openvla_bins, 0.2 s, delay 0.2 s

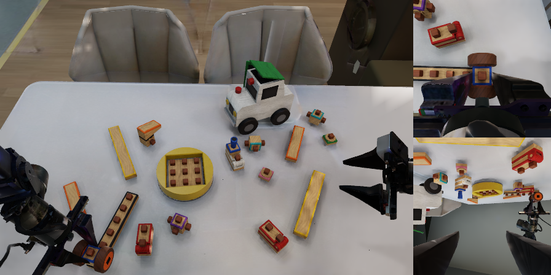R 285 77 621, -84 2 54, -38 70 -60, 62. L -243 241 640, 43 68 60, -27 73 -63, 31. Camera 702, 0 -64 -76

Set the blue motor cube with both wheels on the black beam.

128 128 128 128 128 128 191 127 127 128 129 128 130 0
